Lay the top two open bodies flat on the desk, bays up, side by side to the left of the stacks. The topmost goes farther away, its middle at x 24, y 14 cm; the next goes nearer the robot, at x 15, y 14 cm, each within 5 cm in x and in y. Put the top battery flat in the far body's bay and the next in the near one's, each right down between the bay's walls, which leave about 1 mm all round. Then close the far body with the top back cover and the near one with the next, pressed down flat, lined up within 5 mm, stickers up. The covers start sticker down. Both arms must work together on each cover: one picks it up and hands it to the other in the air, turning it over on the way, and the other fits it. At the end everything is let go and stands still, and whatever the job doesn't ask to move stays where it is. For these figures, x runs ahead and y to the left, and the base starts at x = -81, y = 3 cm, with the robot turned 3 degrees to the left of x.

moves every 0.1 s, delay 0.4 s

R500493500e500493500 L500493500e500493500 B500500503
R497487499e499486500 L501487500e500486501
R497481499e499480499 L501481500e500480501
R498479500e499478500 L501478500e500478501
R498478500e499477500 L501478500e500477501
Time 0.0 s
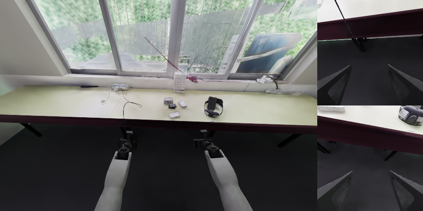C540 R585685365505562578599488503089e580654213 L443684363492560579599515499090e450654212 E500540

R497478499e499477499 L500477501e500477501
R498478499e499477499 L500477500e500477501
R498478500e499477500 L500477500e500477500
R498478500e499477500 L500478500e500477500
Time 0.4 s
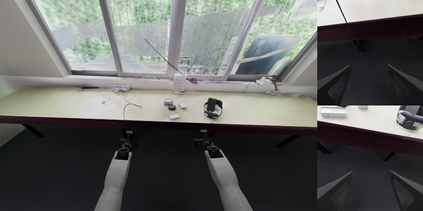C540 R584687365506562578599488502089e578657214 L443686365492560579599515498090e449657213 E500540

R498478499e499477500 L501477500e500477500
R498478499e499477499 L501477500e500477500
R498477500e499477500 L500477500e500477500
R498477500e499477500 L500477501e500477501
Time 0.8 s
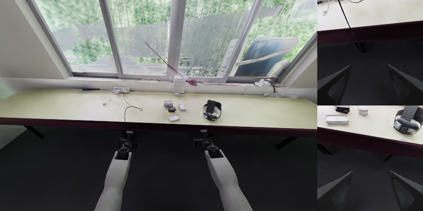C540 R582681367505562578599488503089e576651215 L440680366492560579599515499090e446651214 E500540

R498478500e499477500 L500477500e500477501
R498478499e499477499 L500477500e500477500
R498478499e499477499 L500478500e500477500
R498478499e499477500 L501478500e501477500
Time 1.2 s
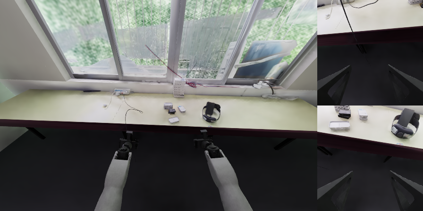C539 R582683359505562578599488503089e578653208 L441683358491560579599515499090e448653206 E500540

R498478500e499477500 L501477500e501477500
R498478500e499477500 L500477500e500477500
R498477500e500477500 L500477500e500477501
R499478500e500477500 L500477500e500477500
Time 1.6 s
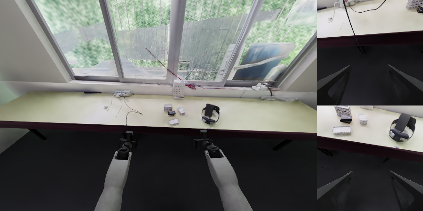C540 R584684369505562578599488503089e578654218 L442684368492560579599515499090e448654216 E500540

R498478500e499477500 L501478500e500477500
R498478499e499477499 L500477501e500477501
R498478499e499477499 L500477500e500477501
R499478499e500477500 L500477500e500477500
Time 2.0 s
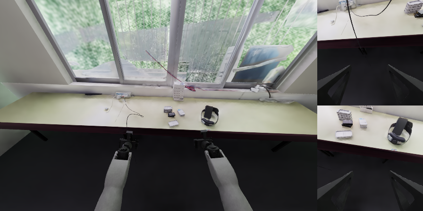C540 R581684364506562578599488502089e574654212 L439683364492560579599515498090e445654212 E500540

R498479500e500479500 L500480500e500479500
R498486500e499486500 L500486500e500486500
R498493500e499493500 L500493500e500493500
R498498500e499497500 L500497500e500497500
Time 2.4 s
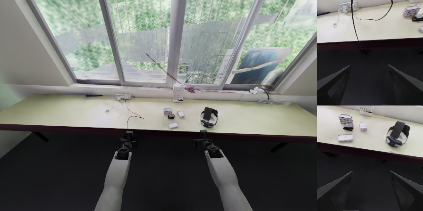C540 R583686364505562578599488504089e579656213 L442685362491560579599515500090e449656210 E500540

Re500498500 Le500498500
R498499500e500499500 Le500499500
hold
hold
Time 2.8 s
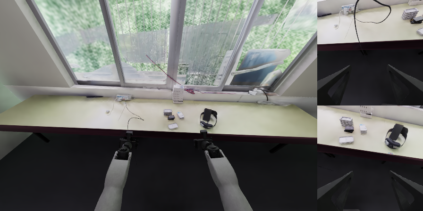C540 R586682365505562578599488504089e582652214 L444681363491560579599515500090e452652211 E500540

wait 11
B505500500
B510499500
R500498500 B515499500
B518498500
B520498500
B520498500
B520497500
B520497500
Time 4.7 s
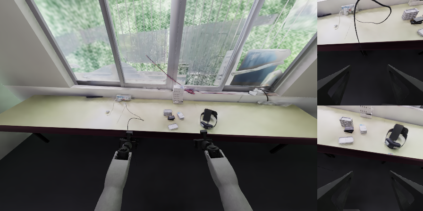C540 R583687368504562578599488504089e580657216 L441686364490560579599515501090e450657212 E500540

B520497500
B520497500
B520497500
B520497500
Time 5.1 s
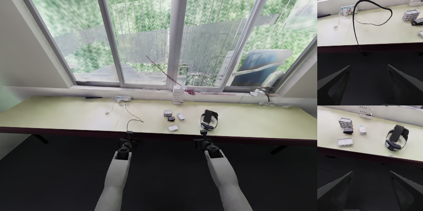C540 R584687364505562578599488503089e580656213 L442686362491560579599515500090e450656210 E500540

B519497500
B519497500
B519497500
R500498500 B520497500
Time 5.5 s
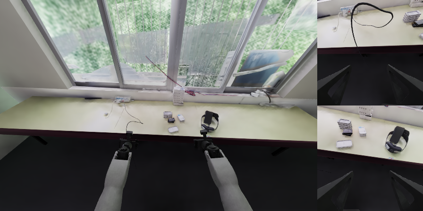C541 R582688363506562578599488502089e576658211 L441687362492560579599515498090e446658211 E500540

B520497500
B520497500
B520497500
B520497500
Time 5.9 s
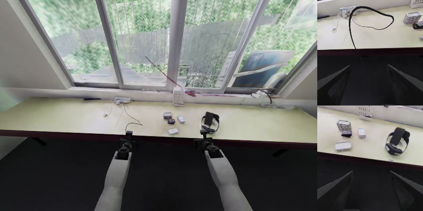C539 R586684369505562578599488503089e581653217 L444682367491560579599515499090e451653215 E500540

B520497500
B520497500
B520497500
B519497500
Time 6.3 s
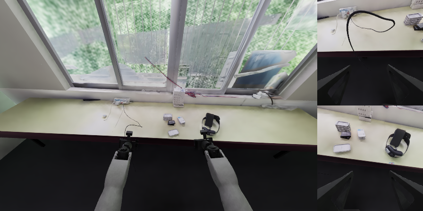C540 R582688366505562578599488504089e578657215 L440686364491560579599515500090e448657212 E500540

B519497500
B519497500
B520497500
B520497500
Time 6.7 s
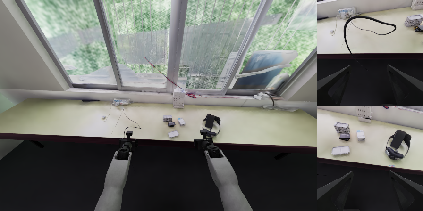C540 R583686365505562578599488503089e577656213 L441685363492560579599515499090e448656211 E500540

B520497500
B520497500
B520497500
B520497500
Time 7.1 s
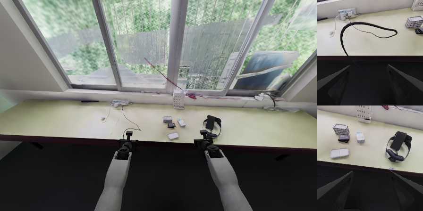C540 R581684362505562578599488502089e575654211 L439683362492560579599515499090e445653210 E500540

B520497500
B520497500
B519497500
B519497500
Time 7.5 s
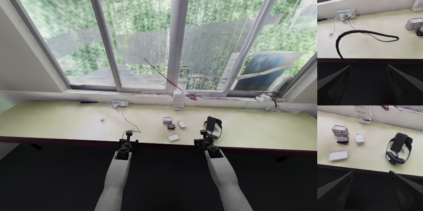C540 R584687365505562578599488503089e580657213 L443686363491560579599515500090e450657211 E500540

B519497500
B520497500
B520497500
B520497500
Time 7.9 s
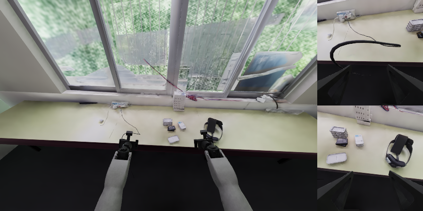C540 R584684365505562578599488503089e579653213 L443682363491560579599515499090e450653211 E500540

B520497500
B520497500
B520497500
R500498500 B520497500
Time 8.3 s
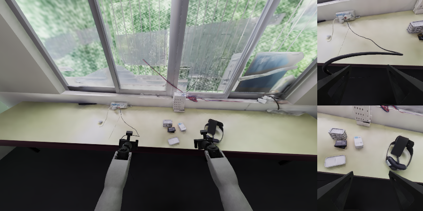C540 R582686362505562578599488503089e576655211 L440685361492560579599515499090e447655209 E500540

B520497500
B520497500
B519497500
B519497500
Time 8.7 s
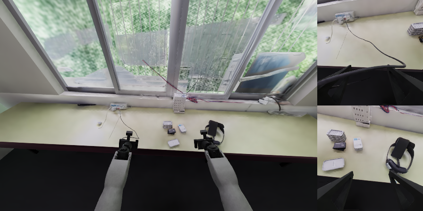C539 R584686367504562578599488504089e580655215 L442684364491560579599515500090e451655212 E500540

B519497500
B520497500
B520497500
B520497500
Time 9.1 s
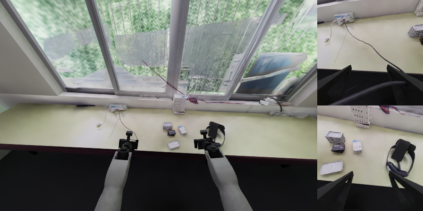C540 R587684361504562578599488505089e584654209 L445683357490560579599515501090e455654205 E500540

B520497500
B520497500
B520497500
B520497500
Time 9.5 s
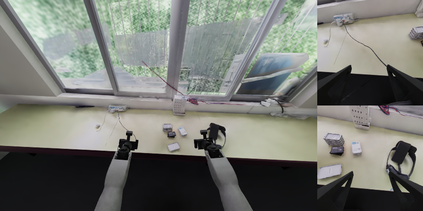C540 R582686364505562578599488503089e578656212 L440685362491560579599515499089e448656210 E500540

B520497500
B519497500
B519497500
B519497500
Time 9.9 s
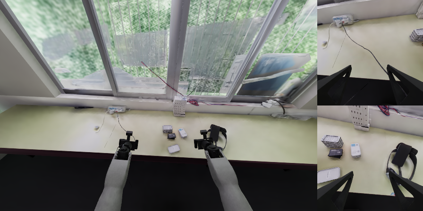C540 R584686367505562578599488503089e579656216 L442685366491560579599515499089e449656214 E500540

B520497500
B520497500
B520497500
B520497500
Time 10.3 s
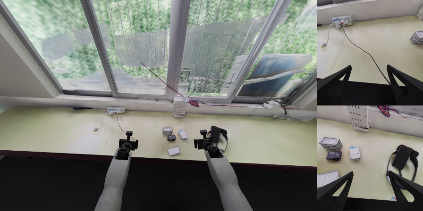C540 R586687370505562578599488504089e582657218 L445686367491560579599515500089e452657216 E500540

B520497500
B520497500
B520497500
B520497500
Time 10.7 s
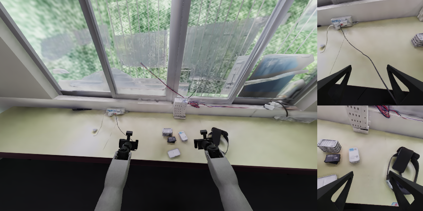C540 R583687364505562578599488503089e578656213 L442686363492560579599515499089e448656211 E500540

B519497500
B519497500
B519497500
B520497500
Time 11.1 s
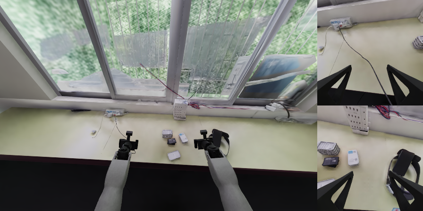C540 R583684365505562578599488503089e578653214 L441683363491560579599515500089e449653212 E500540

B520497500
B520497500
B520497500
B520497501
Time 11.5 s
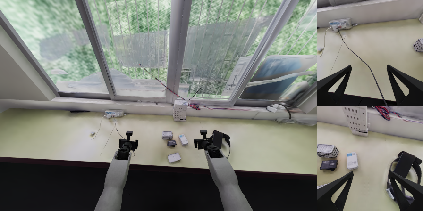C541 R583689360506562578599488502089e577659208 L441688360492560579599515498089e447658208 E500540

B520497500
R500498500 B520497500
B520497500
B519497500
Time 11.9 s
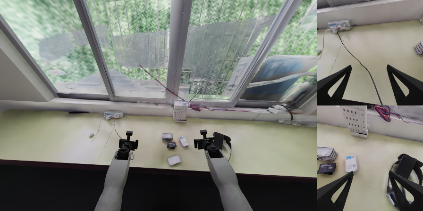C539 R583684368504562578599488505089e580653216 L441683364490560579599515501089e451653212 E500540

B519497500
B519497500
B520497500
B520497500
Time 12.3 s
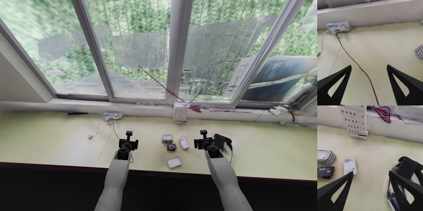C540 R583686362504562578599488504089e580656211 L442685359491560579599515500089e450656208 E500540

B520497500
B520497500
B520497500
B520497500
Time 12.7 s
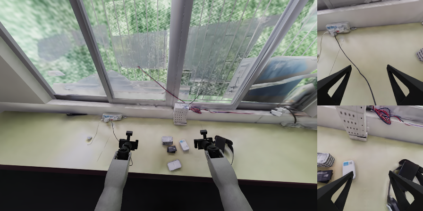C540 R582685364505562578599488503089e576655212 L440684363492560579599515499089e446655211 E500540

B520497500
B520497500
B519497500
B519497500
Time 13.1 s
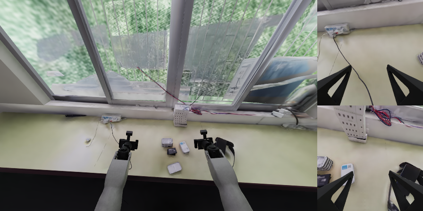C540 R585690366505562578599488503089e580660215 L444689365491560579599515499089e450659213 E500540

R500498500 B519497500
B515497500
B510497500
B505498500
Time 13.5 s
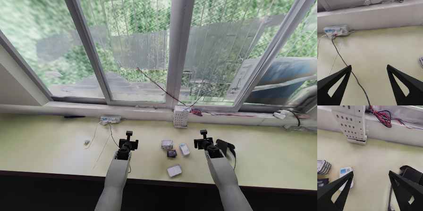C540 R584683360505562578599488503089e580653208 L443682358491560579599515500089e450653206 E500540

hold
hold
hold
R500500493496493497482 L511501501496506503491
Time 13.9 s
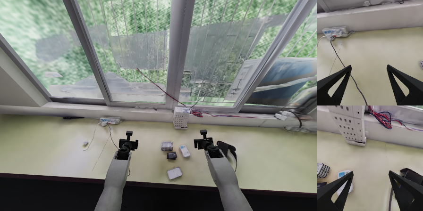C540 R581686367505562578599488503089e577656215 L440685365491560579599515499089e447656213 E500540

R499502487493487494482 L522504503492513506491
R504502483492484492492 L525505505491517507500
R511502483492485490500 L517500508492515508500
R507502483491484491500 L514500508492514509500
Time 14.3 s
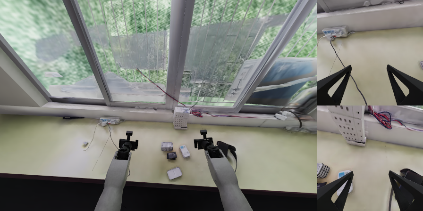C540 R580687366503564577599488506080e581655215 L441686364492562578599516497085e444655214 E500540

R503502483491484491500 L517501507492515508500
R505501485492485491500 L521502507491516507500
R506499486492485491500 L517502508491515508500
R506497488492484491500 L516500510492515508500
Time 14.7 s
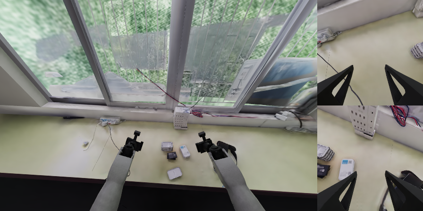C540 R579689358492573568593481531071e597651214 L453689365503572569593523472080e434653221 E500540

R506496489493484491500 L517499510493515508500
R507497489493485492500 L517500509493515508500
R506497488493485492500 L517500510492514508500
R505497488492484491500 L517499511492514508500
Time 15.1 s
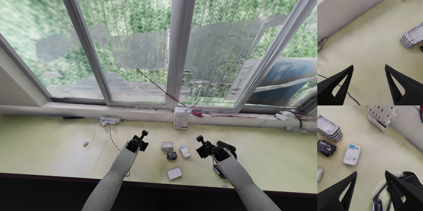C540 R577693350486583555581478554071e614644216 L465693366512582557581525447080e424649232 E500540

R505497489492484491500 L520499511492514507500
R507495491493485492500 L524499510492515507500
R507494492494485492500 L522499510492515507500
R505496490493484492500 L517497514493515508500
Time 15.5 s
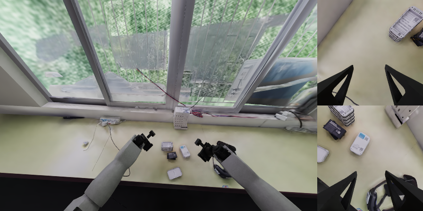C540 R577695343484590540564479574071e629635222 L473697367514589543564525427080e419643246 E500540

R503496490493484492500e514481519 L518497514493515508500e513482539
R504495492494484492500e510484518 L521496514493515507500e520483538
R503497491493485493500 L529498512492515506500
R502498489492485493500 L532500507491516506500
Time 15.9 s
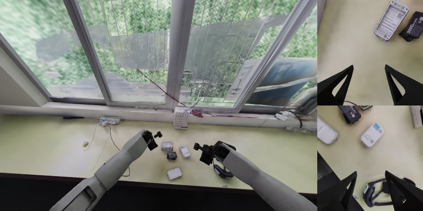C540 R577697335486596525544483588071e638626230 L485700366513596526544518412080e420637261 E500540

R503497492493485492500 L528498511493516507500
R504496493493484492500 L527497512492515506500
R504496492493484493500 L527497512492515506500e541484529
R503495499497491496500e499497507 L528498511496509504500e538492518
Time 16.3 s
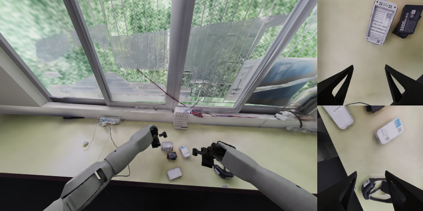C540 R576698328491599510521492598071e642621237 L493703368507599511521509403080e427630276 E500540

R503494505e497501500 L529500506
R502497504 L523501502
R499501497 L515504500
R499502496 L510502502
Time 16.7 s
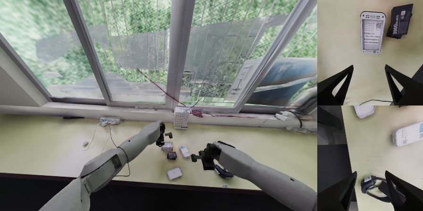C540 R577698324499600499500501600071e643617242 L502703373499600501502501400080e439625286 E500540

L509501502
L510501502
L511500501
L510500501
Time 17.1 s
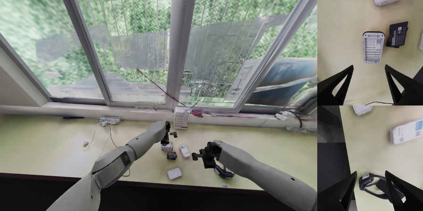C540 R578697326500600501501499600071e643617242 L509704373500600500502500400080e447625288 E500540

Re496504497 L509500501
Re496505496 L506499501
R498499498 L503498501e505501497
L501498501e503502497
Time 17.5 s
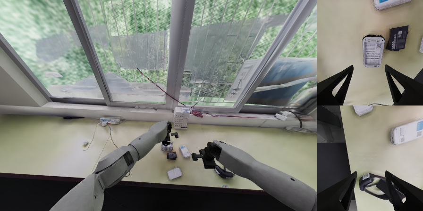C540 R578697325500600501501499600071e643618242 L513706373500600499502499400080e450625288 E500540

R501497501 L501498500
R501497502 L501499498
R500498501 L501500498
R500498501
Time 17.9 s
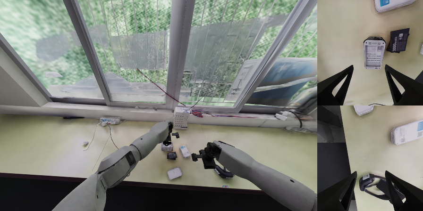C540 R578698325500600501500499600071e642619241 L513705375499600502502502400080e452625289 E500540

hold
hold
hold
R501498501
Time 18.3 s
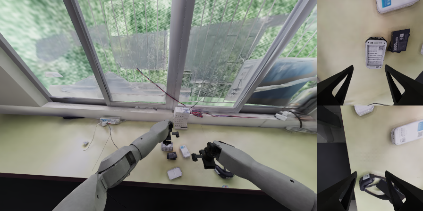C540 R578698325500600501501499600071e642619241 L514705375499600501502501400080e452625288 E500540

R500498500
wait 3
L502506496
L503513493500501499500
L504515492
L502511494
L502507496
L503505498
L503505499
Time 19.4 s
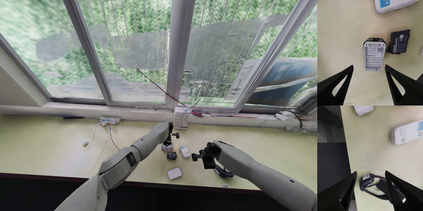C540 R578698325500600501500499600071e642619241 L514709373500600500501500400080e453626287 E500540

L503506498499500499500
L503506497
L503505498
L502503499
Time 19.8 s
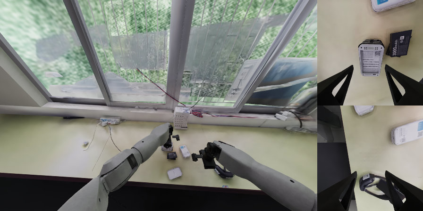C540 R578698325500600501500499600071e642619241 L515713371500600500501500400080e455628286 E500540

hold
L501499501
L501498502
L501497502
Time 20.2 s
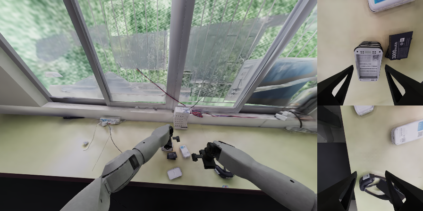C540 R578698325500600501500499600071e642619241 L516715370501600499501499400080e456628285 E500540

L501497502
L500497502
L500497501
L500497501
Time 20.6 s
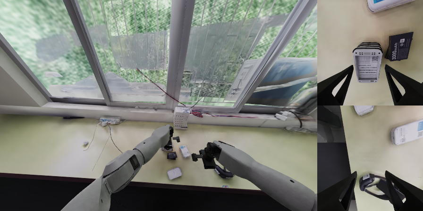C540 R578698325500600501500499600071e642619241 L516716370501600499501499400080e457628285 E500540

L499498501
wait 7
L500498500500501500470
L500498500500500500470
L500498500500500500482
L500499500500500500490
L500498500500500500491
L500498500500500501491
L494486499
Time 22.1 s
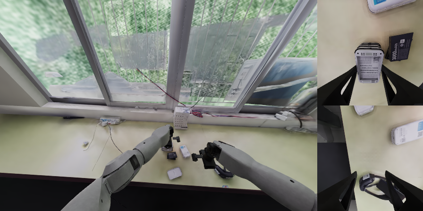C540 R578698325500600501500499600071e642619241 L516716370501600499501499400059e457628285 E500540

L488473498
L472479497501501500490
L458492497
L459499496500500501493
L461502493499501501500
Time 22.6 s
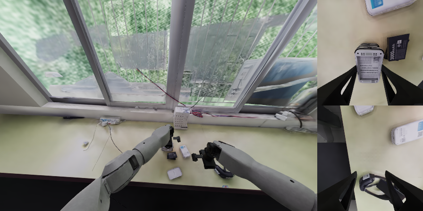C540 R578698325500600501500499600071e642619241 L517712368502600498499498400059e453628285 E500540

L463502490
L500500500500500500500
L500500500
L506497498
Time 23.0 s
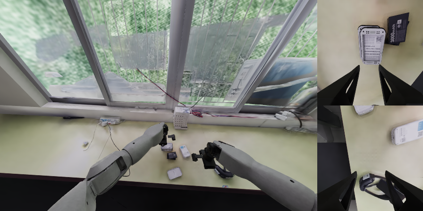C540 R578698325500600501500499600071e642619241 L502708369501600501499501400048e441628283 E500540

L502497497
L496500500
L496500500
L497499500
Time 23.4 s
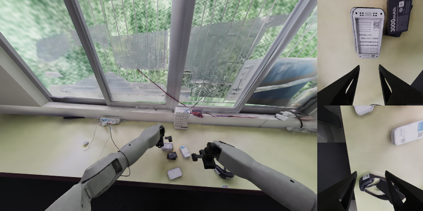C540 R578698325500600501500499600071e642619241 L501708367502600501498501400048e438629282 E500540

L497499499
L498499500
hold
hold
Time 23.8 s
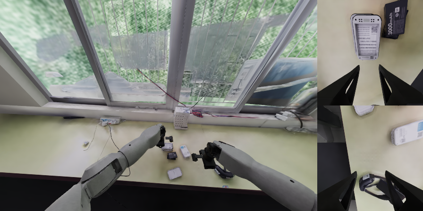C540 R578698325500600501500499600071e642619241 L501709367502600501498501400048e437629282 E500540

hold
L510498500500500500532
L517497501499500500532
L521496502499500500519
